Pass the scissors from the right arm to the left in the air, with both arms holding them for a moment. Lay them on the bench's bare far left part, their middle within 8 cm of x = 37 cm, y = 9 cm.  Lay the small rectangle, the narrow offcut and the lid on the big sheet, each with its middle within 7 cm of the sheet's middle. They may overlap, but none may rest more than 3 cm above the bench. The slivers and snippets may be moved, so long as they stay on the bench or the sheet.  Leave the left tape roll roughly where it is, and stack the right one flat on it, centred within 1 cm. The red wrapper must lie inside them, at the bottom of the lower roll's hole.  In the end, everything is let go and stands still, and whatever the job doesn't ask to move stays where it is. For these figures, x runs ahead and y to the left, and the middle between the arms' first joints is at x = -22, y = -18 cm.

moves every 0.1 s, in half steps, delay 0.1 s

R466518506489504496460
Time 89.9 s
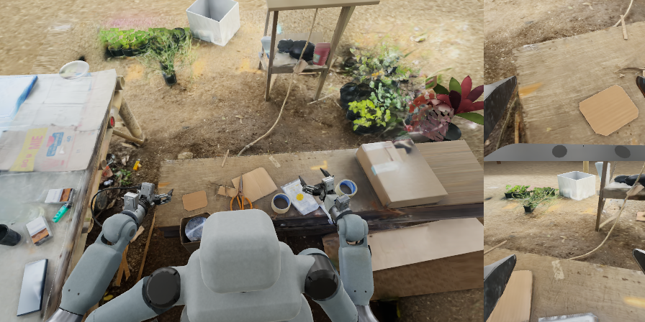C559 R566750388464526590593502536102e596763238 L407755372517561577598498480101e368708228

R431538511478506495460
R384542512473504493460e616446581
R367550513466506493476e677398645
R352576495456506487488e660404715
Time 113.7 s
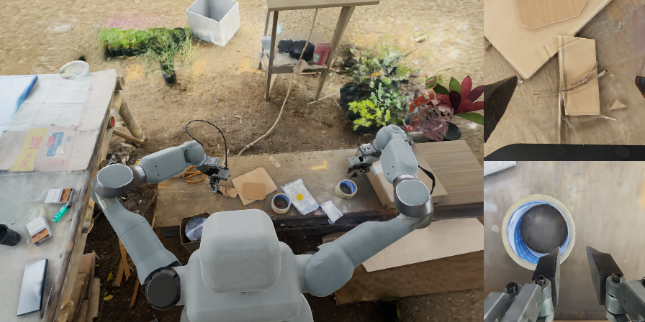C559 R626786399482598495476501597026e624685322 L470794393540591494470507405100e391682337

L463494504
L487496506
hold
hold
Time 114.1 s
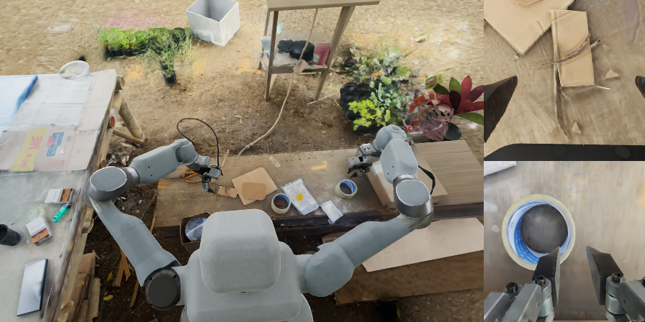C559 R626786399482598495476501597026e624685322 L465793393540591493468507406100e388682335

L511522497500498500469
L523546493500496500469
L530566487500498500477
L530570487499498502494
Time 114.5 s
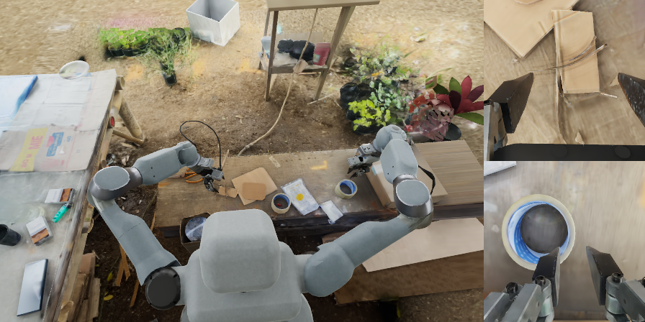C559 R626786399482598495476501597026e624685322 L469800393541591495470508405070e390685337

L523554489
L515538492
L504518501
L500508500
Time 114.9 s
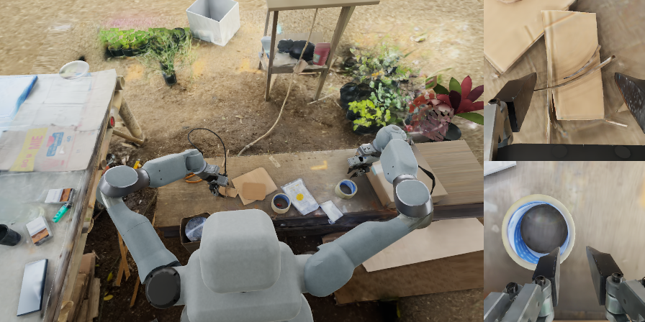C559 R626786399482598495476501597026e624685322 L473808391540591494470507405070e393689340

hold
hold
hold
L499504502500500500460
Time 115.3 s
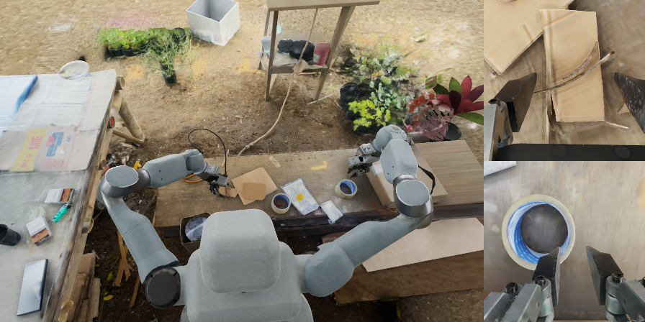C559 R626786399482598495476501597026e624685322 L473809391540591494470507405070e393689340

L499508502500500500460
L499506502500500500470
L496504499500500500485
L503470503500496500485
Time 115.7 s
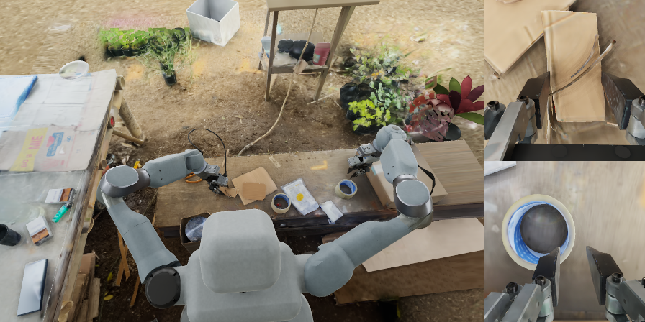C559 R626786399482598495476501597026e624685322 L473808392540591494470507405045e393689340

L510438508500494500485
L554440533498484499490
L593462556496472499490
L612484562496468501490
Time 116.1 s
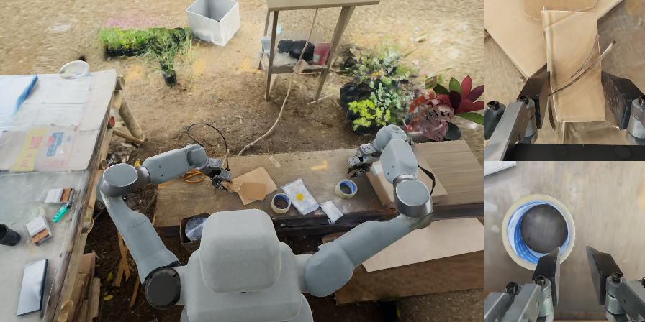C559 R626786399482598495476501597026e624685322 L479800396540592497480505402045e396686341

L608496568496466501490
L604506566494468498490
L599516564494468498490
L556530540498480499490
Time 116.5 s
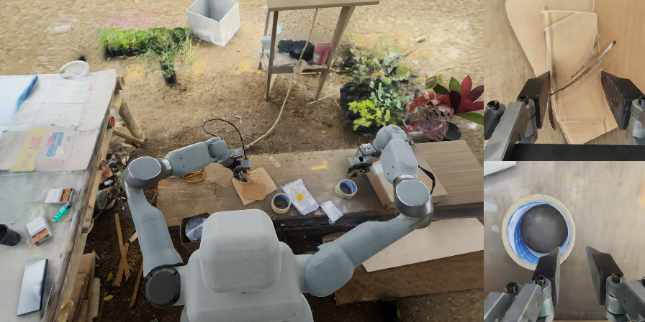C559 R626786399482598495476501597026e624685322 L500800408540592503505501400045e410691350

L519538513
L497526503
L500508500
hold
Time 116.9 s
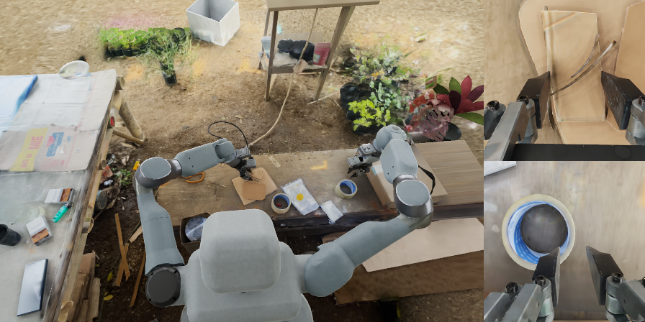C559 R626786399482598495476501597026e624685322 L505806412540592505511500401045e416696353

L504498501
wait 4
L500498500500500500514
L500498500500500500514
L487468502501494496511
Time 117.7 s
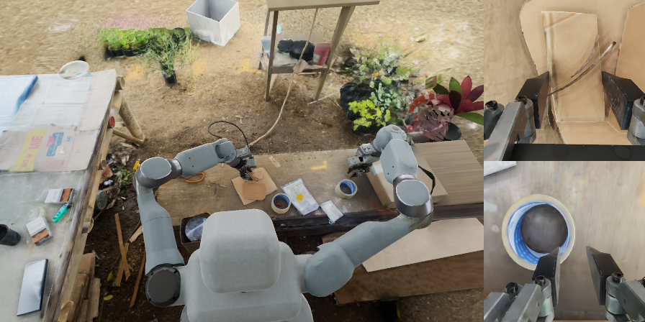C559 R626786399482598495476501597026e624685322 L505806412540592505510501401054e414696352

L473438506503486492500
L455442521508470482500
L450466523513460473500
L442490515511454472500e397524441
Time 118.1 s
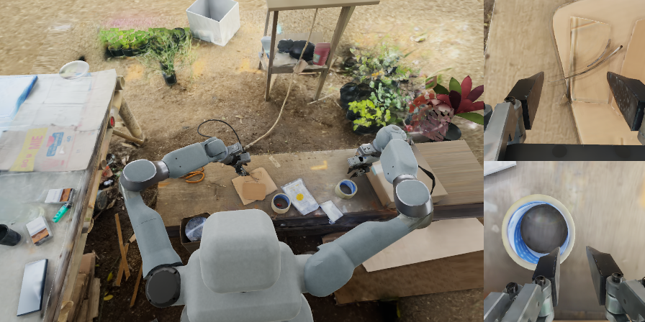C559 R626786399482598495476501597026e624685322 L496796417548585520532505405057e401695345

L449498508509452472500e414528442
L446500511505448478500
L438504515499444485500
L443496519493446496500
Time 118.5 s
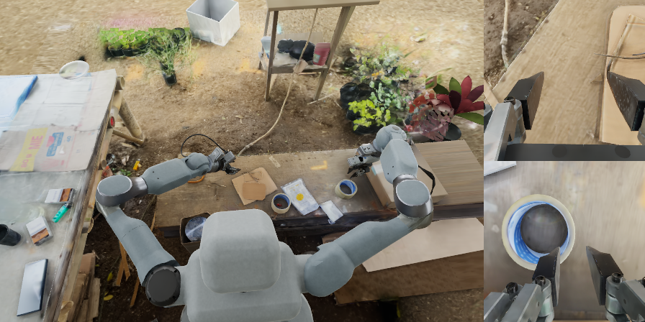C559 R626786399482598495476501597026e624685322 L484795421549576542563502423057e386700336

L442496521487446502500
L446492524482448509500e516476516
L444494523479448512500e534462530
L451490528485458514500
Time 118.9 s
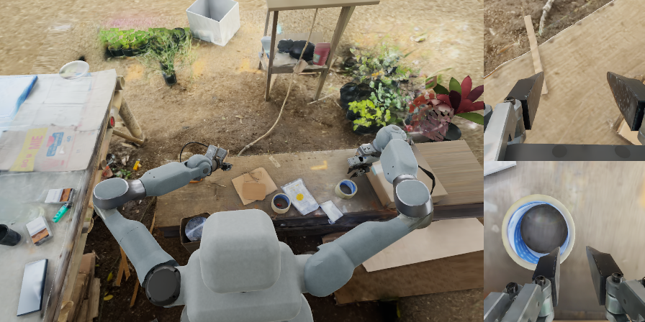C559 R626786399482598495476501597026e624685322 L471795425524584549591497459057e386700336

L454494525485466512500
L474498515492482506500
L492494510e509486505
Le504488501
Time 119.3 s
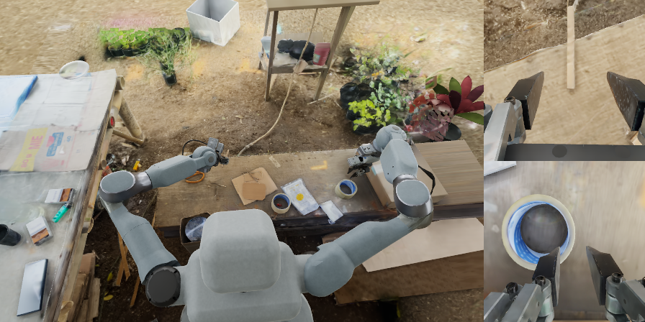C559 R626786399482598495476501597026e624685322 L465794428513588546597499474057e391697339

hold
hold
hold
L504524512499500502464
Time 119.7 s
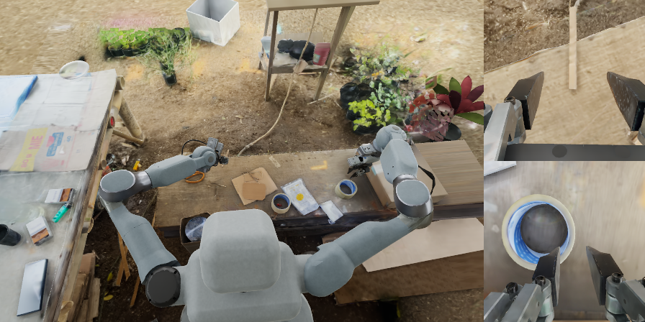C559 R626786399482598495476501597026e624685322 L465794428513588546597500474057e392697340

L507548523499502502464
L508566528500500500475
L501570530500498500492e542518527
L501554523e539504523
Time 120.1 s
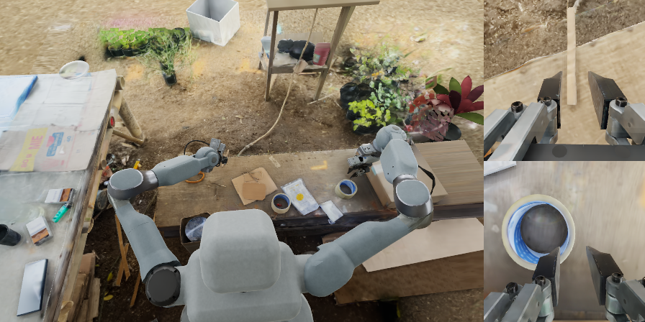C559 R626786399482598495476501597026e624685322 L468805434514587547596499473023e396700343

L496536520
L494516513
L497508503
hold
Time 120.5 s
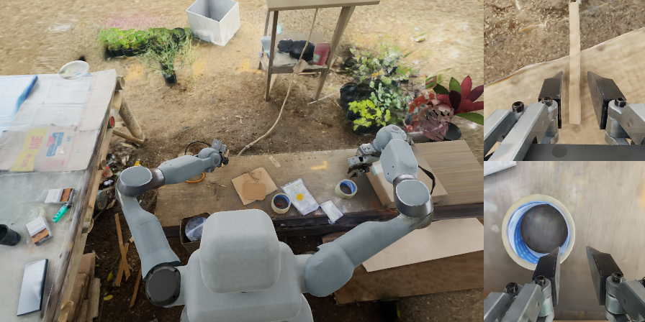C559 R626786399482598495476501597026e624685322 L467809436513588546596500473022e400701346

hold
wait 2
L501506498499500502478
L500508500499500502478
L499506497500500500487
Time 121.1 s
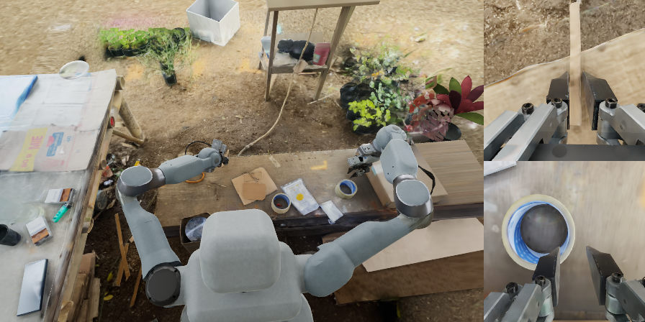C559 R626786399482598495476501597026e624685322 L468809436513588547596500473010e401701346

L496504499498500499493
L497472495498500499493e500464500
L500438494500502500493e496442494
L525432475502524501493
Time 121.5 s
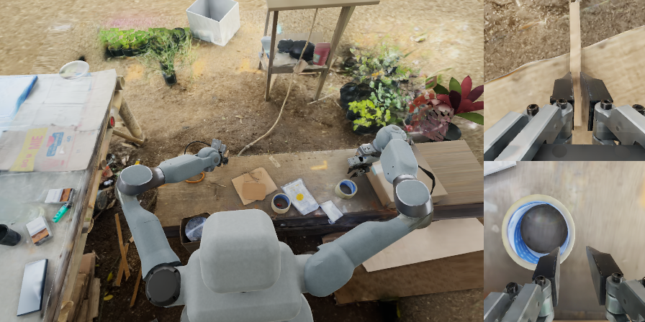C559 R626786399482598495476501597026e624685322 L467806435513588546596500473008e401698346

L544450449500544500493
L551478428499552502493
L556488426500552500493
L557496422498554499493e511454497
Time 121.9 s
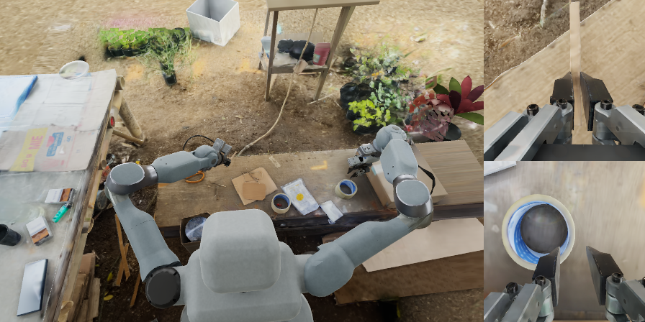C559 R626786399482598495476501597026e624685322 L478797424529588539580500440008e398688343

L554498425498554499493e522450503
L551498430501554503493
L553502429499554502493
L556504426499554502493
